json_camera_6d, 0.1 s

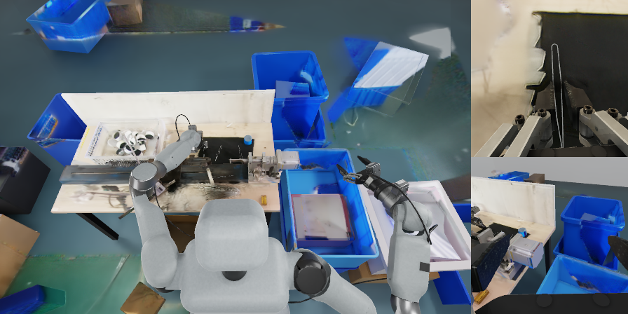R 445 14 1037, -38 -58 72, 92 -33 22, 100. L -188 -52 1556, 11 13 98, 99 -9 -10, 11. Camera 1263, -3 -56 -83
{"right": {"position": [0.445, 0.014, 1.037], "rotation": [-0.115, -0.747, -0.655, 0.918, -0.331, 0.217], "gripper": 0.100}, "left": {"position": [-0.188, -0.052, 1.556], "rotation": [-0.079, -0.987, 0.143, 0.991, -0.093, -0.096], "gripper": 0.011}}

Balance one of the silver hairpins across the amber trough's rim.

{"right": {"position": [0.445, 0.014, 1.037], "rotation": [-0.115, -0.747, -0.655, 0.918, -0.331, 0.217], "gripper": 0.100}, "left": {"position": [-0.189, -0.049, 1.557], "rotation": [-0.078, -0.985, 0.151, 0.991, -0.093, -0.097], "gripper": 0.001}}
